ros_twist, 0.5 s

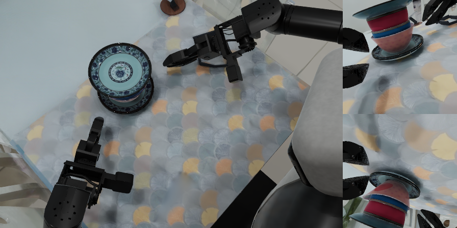R 545 -173 56, 54 66 -53, 10 57 82, 20. L 548 111 63, 56 -67 -49, -9 54 -84, 21. Camera 160 209 970, 26 -27 -93, -72 -70 0

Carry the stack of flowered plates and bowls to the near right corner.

right_twist: {linear: {x: 0.013, y: 0.015, z: -0.003}, angular: {x: -0.06, y: -0.12, z: 0.11}}
right_gripper: {position: 0.020}
left_twist: {linear: {x: 0.012, y: -0.016, z: -0.012}, angular: {x: 0.12, y: -0.09, z: -0.13}}
left_gripper: {position: 0.021}
